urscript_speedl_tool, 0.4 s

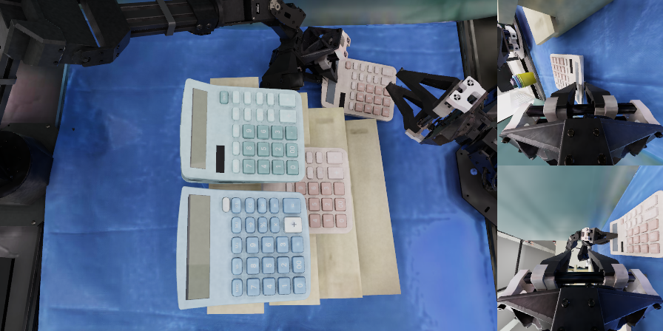R 230 530 264, -71 -2 70, -2 100 1, 38. L 137 652 342, 60 76 -23, -76 64 13, 16. Camera 680, -3 97 24, 100 4 0

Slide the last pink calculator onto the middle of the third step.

speedl(in_tool([0.000, 0.000, 0.000, 0.00, 0.00, 0.00]), a=5) # right
rq_move(115) # right
speedl(in_tool([-0.029, -0.035, -0.154, -0.11, 0.23, 0.33]), a=5) # left
rq_move(255) # left
